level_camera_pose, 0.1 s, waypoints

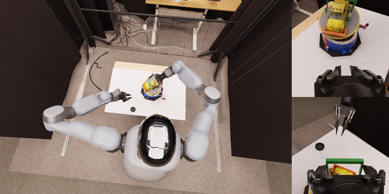R 53 1175 510, -71 67 -20, -47 -25 84, 88. L -119 1239 414, 57 77 28, 44 0 -90, 23. Camera 1400, 1 95 31, 100 -1 0
R513794377429567480453475584088 L470810354557577528544500410023

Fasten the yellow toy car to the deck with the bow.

R514796378429567480453474584072 L470810354557577528543501410024
